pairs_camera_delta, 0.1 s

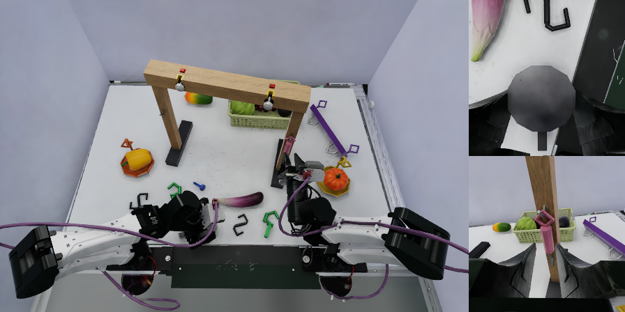R 168 0 839, 1 -96 30, 99 6 15, 30. L -91 237 920, 66 24 71, 23 84 -50, 78. Camera 944, 1 -51 -86

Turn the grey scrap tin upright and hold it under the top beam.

R: position x=+0 y=+0 z=+0 rotation rx=+0.0 ry=-0.1 rz=+0.0 grip=-1 | L: position x=+3 y=-20 z=-32 rotation rx=+0.5 ry=+0.7 rz=-0.5 grip=-41
